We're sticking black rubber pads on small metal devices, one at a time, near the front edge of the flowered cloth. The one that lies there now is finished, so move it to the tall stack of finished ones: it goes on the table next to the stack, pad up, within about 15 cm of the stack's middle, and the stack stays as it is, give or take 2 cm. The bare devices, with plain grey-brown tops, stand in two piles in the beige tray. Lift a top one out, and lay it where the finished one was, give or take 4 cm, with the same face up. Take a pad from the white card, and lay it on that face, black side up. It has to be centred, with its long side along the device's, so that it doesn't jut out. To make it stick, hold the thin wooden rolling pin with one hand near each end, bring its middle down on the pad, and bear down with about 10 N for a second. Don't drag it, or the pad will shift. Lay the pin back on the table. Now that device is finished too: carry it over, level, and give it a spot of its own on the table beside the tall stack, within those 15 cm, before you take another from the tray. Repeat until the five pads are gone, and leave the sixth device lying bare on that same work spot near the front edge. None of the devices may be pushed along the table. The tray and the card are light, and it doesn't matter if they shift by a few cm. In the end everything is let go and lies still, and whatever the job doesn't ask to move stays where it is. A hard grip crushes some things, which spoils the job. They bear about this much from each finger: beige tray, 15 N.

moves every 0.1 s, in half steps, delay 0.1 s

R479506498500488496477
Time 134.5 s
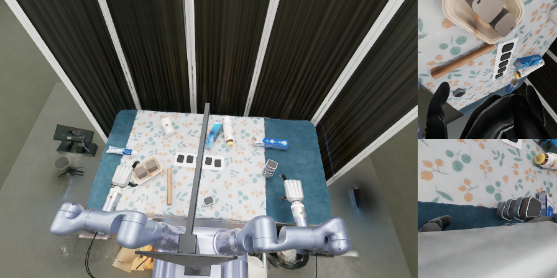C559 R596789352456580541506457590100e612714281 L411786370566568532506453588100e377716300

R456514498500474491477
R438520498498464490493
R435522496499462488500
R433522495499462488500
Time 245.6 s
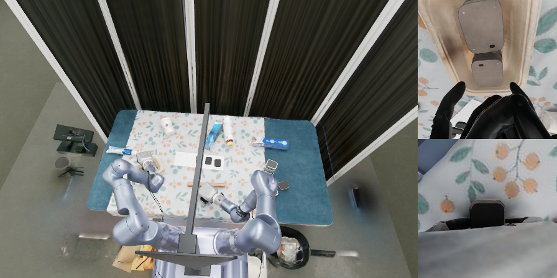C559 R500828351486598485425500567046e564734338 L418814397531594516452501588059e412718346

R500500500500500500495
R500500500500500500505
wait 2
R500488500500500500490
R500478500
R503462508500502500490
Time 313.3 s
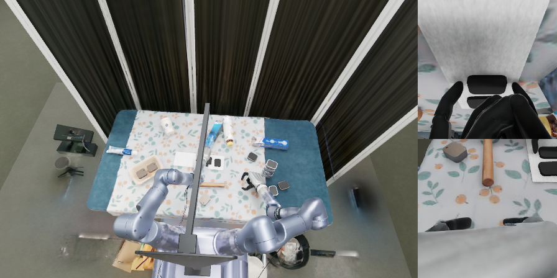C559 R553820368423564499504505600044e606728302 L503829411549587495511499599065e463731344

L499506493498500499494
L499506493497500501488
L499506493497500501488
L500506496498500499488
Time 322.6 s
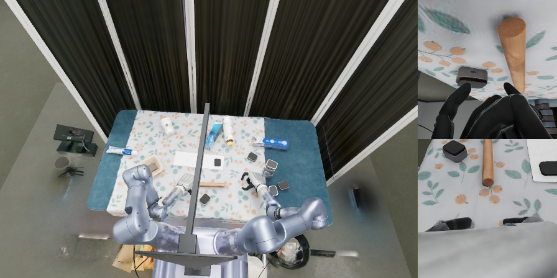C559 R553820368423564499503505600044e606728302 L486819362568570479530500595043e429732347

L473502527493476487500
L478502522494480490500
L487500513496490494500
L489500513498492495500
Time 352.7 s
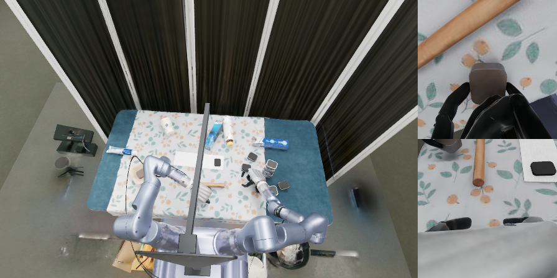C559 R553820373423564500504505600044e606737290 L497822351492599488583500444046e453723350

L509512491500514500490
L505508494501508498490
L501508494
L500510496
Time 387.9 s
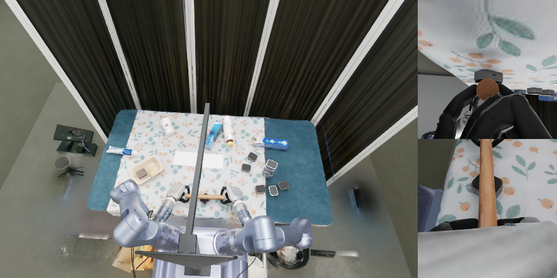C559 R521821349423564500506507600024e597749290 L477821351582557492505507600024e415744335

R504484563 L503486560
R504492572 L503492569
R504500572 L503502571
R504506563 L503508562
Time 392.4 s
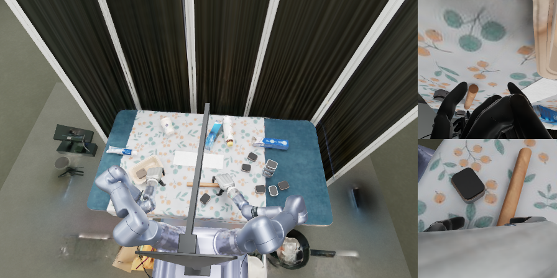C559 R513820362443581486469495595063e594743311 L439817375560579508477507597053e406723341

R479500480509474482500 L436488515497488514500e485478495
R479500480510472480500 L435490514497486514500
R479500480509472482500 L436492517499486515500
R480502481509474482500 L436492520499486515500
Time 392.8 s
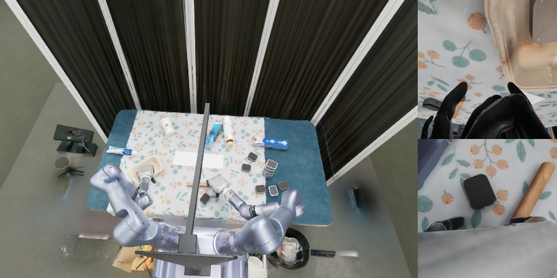C559 R508820358458589482450494586063e591740317 L425815378550586512467506594053e403718340

R479506478509474482500 L436490521497486514500
R477506479509472482500 L436490521497488514500
R477508479509474482500 L441490520497488514500
R480508481507478486500 L451494518498490513500
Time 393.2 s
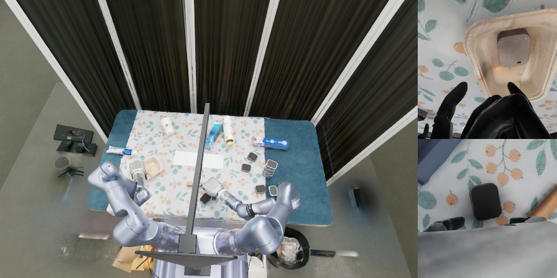C559 R504821354474595482433496574063e587738323 L412813382539591515458503591053e403714341

R485508486505484489500 L463496515500492509500
R489512490504486491500 L470500510499494506500
R493516492504490493500 L476502508499494506500
R495516493504490493500 L479502507500494504500
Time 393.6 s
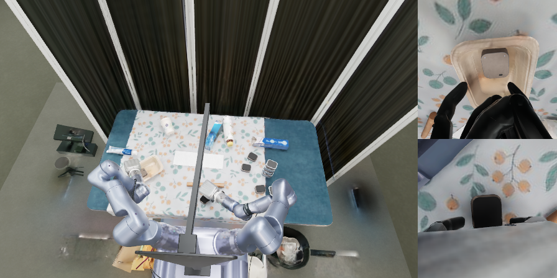C559 R501823351483597483425499566063e583738327 L404813384532593516453501588053e403712341

R494512495503492495500 L486502506498496504500
R496508498502494496500 L489502504
R498510499 L496504503
R500514500 L499510502
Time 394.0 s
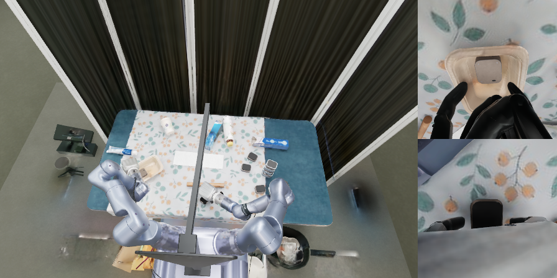C559 R500825350487598483422500562063e581738327 L401813385530594516451501587053e403712342

R501516498 L501514498
R503516499 L501514498
R501510498 L501508498
R501504498500500500495 L501504498
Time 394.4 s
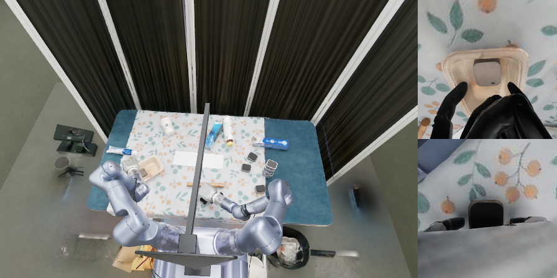C559 R499828350487598483422500562063e580740327 L401815385530594516451501587053e404714342

R503500499500500500495
R503502499501500498491
R503502499501500498491
R502500501500500500491
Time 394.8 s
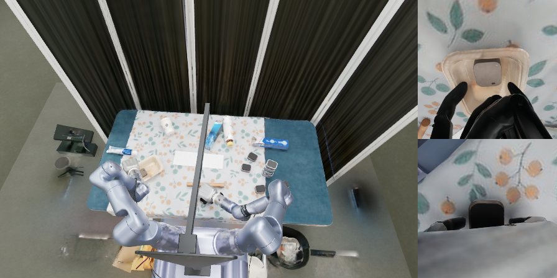C559 R499828350487598484422500562058e580740327 L401815385530594516451501587053e404714342

R502500501500500500491
R502500501501500498491
R502500501500500500491
R500500500500500500491
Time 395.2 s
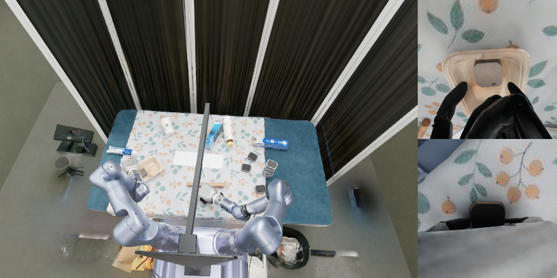C559 R500828350487598484422500562046e580740327 L401815385530594516451501587053e404714342

R500500500500500500495
R500500500500500500495
R500500500500500500495
R500500500500500500505
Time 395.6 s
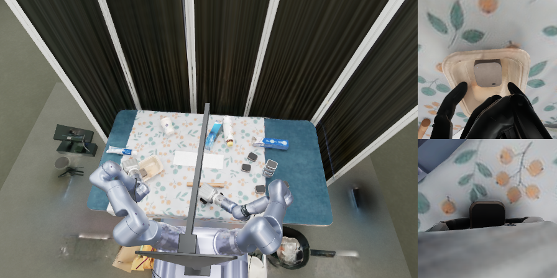C559 R500828350487598484422500562046e580740327 L401815385530594516451501587054e404714342

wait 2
R500488500500500500490
R500478500
R511466505502504501490
R522460509502506501490
R545470513500512500490
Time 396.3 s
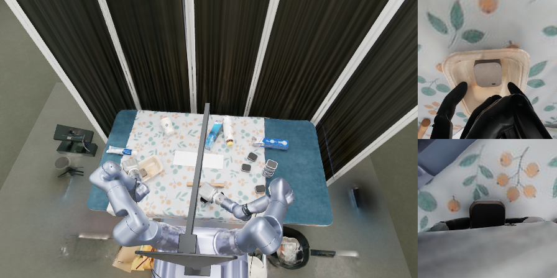C559 R501823350487598484422500563046e582737327 L401815385530594516451501587054e404714342

R563482518500516500490
R571494520501518498490
R570498517501516498490
R569500514500516500490
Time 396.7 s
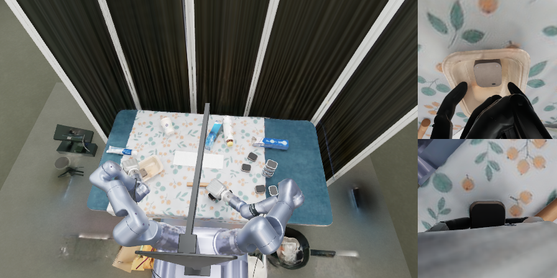C559 R513820353485598485430500571046e590732324 L401815385530594516451501587054e404714342

R568502516502516501490
R567504518501516498490
R570504522501516498490
R569504523500516500490
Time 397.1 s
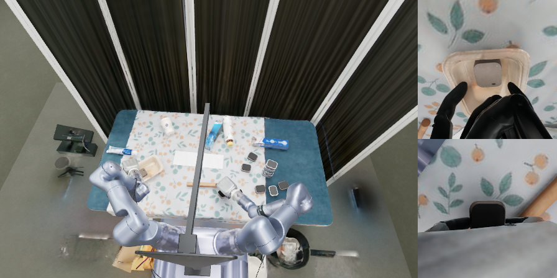C559 R527820356483598487439500579046e596729318 L401815385530594516451501587054e404714342

R567504527501516498490
R565502531501516498490
R564502532503516499490
R564502537503516499490
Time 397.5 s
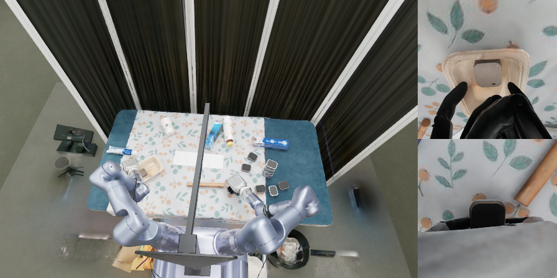C559 R540821362481598489449500586046e600726314 L401815385530594516451501587054e404714342

R560504537501514498490
R560502541501514498490
R561502539501516498490
R557504538501516498490
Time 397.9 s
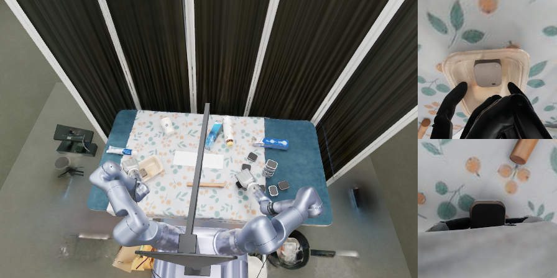C559 R553822369481598491459500591046e602724313 L401815385530594516451501587054e404714342

R547506530500514500490
R538504523500510500490
R530506520500508500490
R525508517501506498490
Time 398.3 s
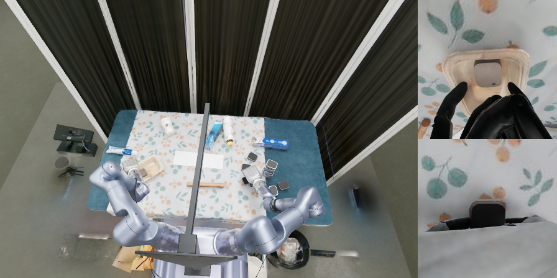C559 R561823375480598493467500595046e602724312 L401815385530594516451501587054e404714342

R519510512
R513508509500504500490
R510504507
R503508504
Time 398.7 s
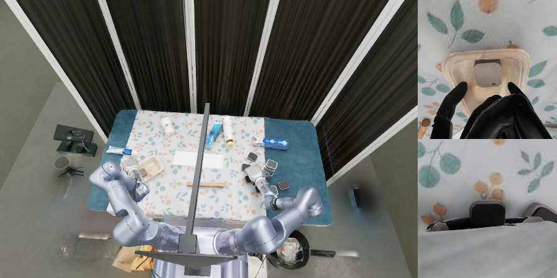C559 R565825377481598494470500595046e602725312 L401815385530594516451501587054e404714342

R500512500
R498514499
R500514500
R501510498500500500521
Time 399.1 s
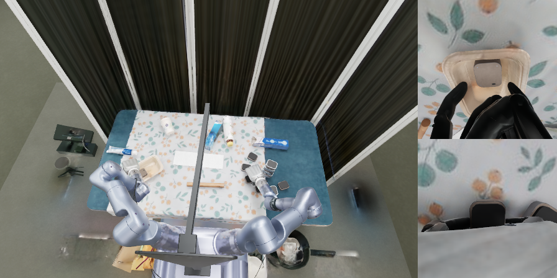C559 R565827378480598494471500596046e602726312 L401815385530594516451501587054e404714342

R501504498500500500521
R500502500500500500511
R500502500500500500505
hold
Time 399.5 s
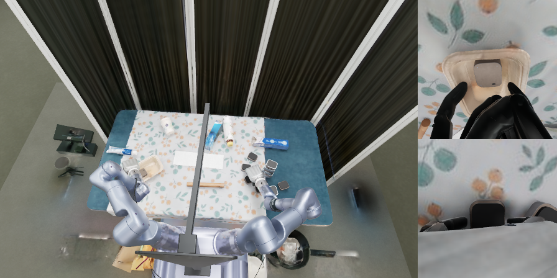C559 R566828378480598494471500596056e601727312 L401815385530594516451501587054e404714342

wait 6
R500492500
R500484500
R502476501 L508516506494492513500
R501472503 L517528511487486522500
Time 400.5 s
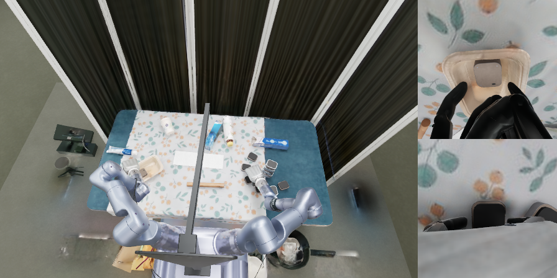C559 R565826377480598494471500596056e602726312 L400816385527595515450500587054e405715342

R502480505 L527522509492492512500
R503482504 L514518507494492508500
R501482503 L506520505492492512500
R501480503 L518522509494494508500
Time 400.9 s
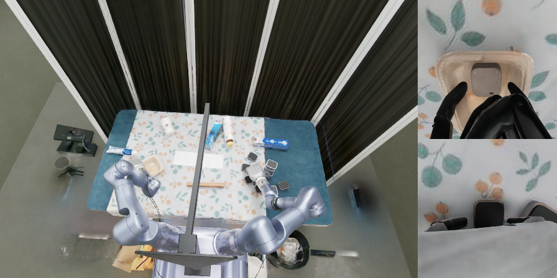C559 R565823377480598494471500596056e603723312 L402821387515598510444500583054e414721346

R501484503 L513520504496494507500
R501490503 L508510502
R500488504 L504508500
R502484505 L501508503
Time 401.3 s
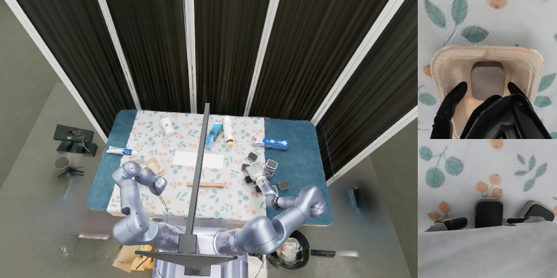C559 R565820377480598494471500596056e603720312 L404824388511599508442500581054e420726347

R503482504 L502512501
R501484503 L501514498
R501486503 L501512498
R503490504 L501506498498500499494
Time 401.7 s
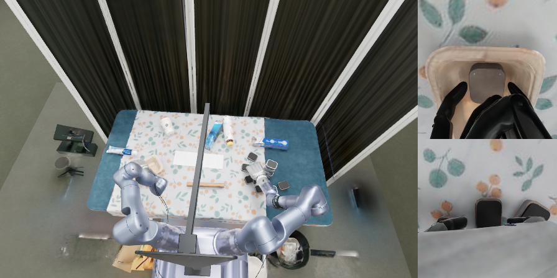C559 R565818377480598494471500596056e604718312 L404826388511599509441499581054e421727347

R503496504 L500502500498500499494
L500500500500500500488
L500500500500500500488
L500500500500500500488
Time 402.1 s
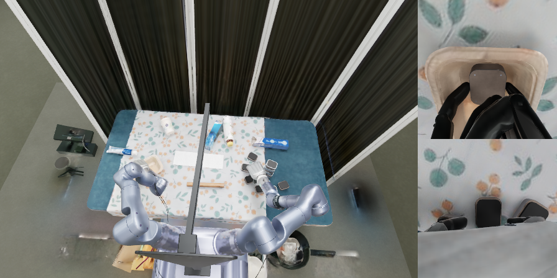C559 R566817377480598494471500596056e604717312 L404826388511599508442500581046e421728347

L500500500500500500488
L500500500500500500494
L500500500500500500494
L500500500500500500494
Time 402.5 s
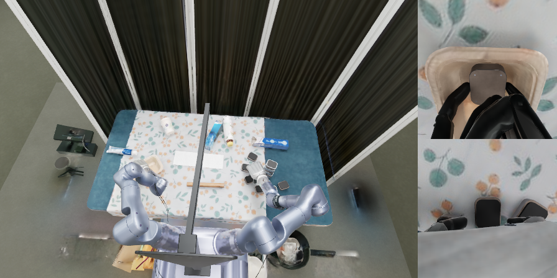C559 R566817378480598494471500596056e604717312 L404826388511599508442500581046e421727347

L500500500500500500504
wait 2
R483498489498506508500 L500490500500500500490
R468498479497510514500 L500478500
R451500469496514521500 L502460501500502500490
R446500464497516523500 L508448502500506500490
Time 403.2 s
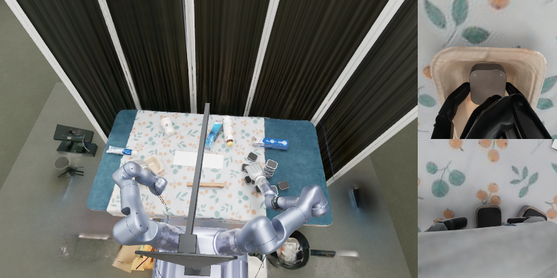C559 R561816375474596495475499597056e604719312 L404824387512599507442501581046e420725347

R443498462496516525540 L525446495502516501490
R445498463496516525540 L539448488502524501490
R444498465497516523520 L554466482502534501490
R443500462496518525506 L558480482502538501490
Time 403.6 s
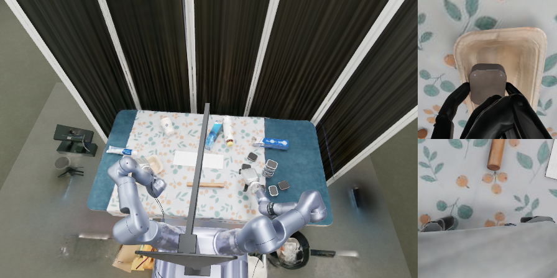C559 R550816368457590497487497599092e604726308 L411814385513599506453501588046e418718349

R443498462496518525500 L566496475500540500490
R445498463496516525500 L565500477502540501490
R444498465496516525500 L566504475502540501490
R442498464496516525500 L565504477500540500490
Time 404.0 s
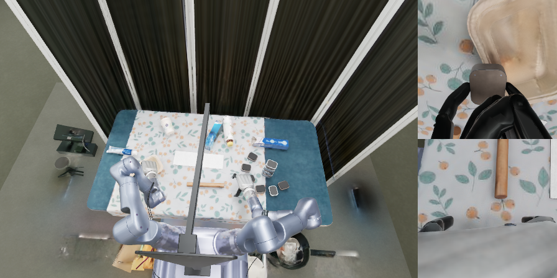C559 R539815361442582501499498600094e602735304 L423813379514599502479501598045e421719349

R462498477497510514500 L568504476500542500490
R487500491 L567502478502542501490
L566504475500540500490
L566504475501540498490e516518499
